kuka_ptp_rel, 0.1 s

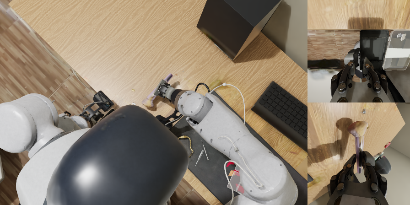R joints 16 -86 -46 -90 -105 -4 -12, 339 127 71, -4 64 -77, -29 73 62, 18. L joints 138 -50 -66 -138 72 42 -43, 108 212 -7, 36 0 -93, 0 -100 1, 1. Camera 143 -32 1275, 12 12 -99, 70 -72 0

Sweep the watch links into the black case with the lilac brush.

R: PTP_REL {A1 -1.38, A2 -0.14, A3 0.62, A4 2.14, A5 -0.96, A6 0.00, A7 -0.58}
R: GRIP(0.0)
L: GRIP(0.0)
